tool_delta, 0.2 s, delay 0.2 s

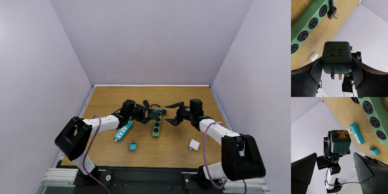R 118 659 459, -69 45 56, 4 80 -60, 82. L 14 686 472, 69 50 52, 14 -80 58, 58. Camera 828, -2 74 67, 100 3 0

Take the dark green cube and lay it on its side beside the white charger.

R491478508511501497501 L501536503484498498486
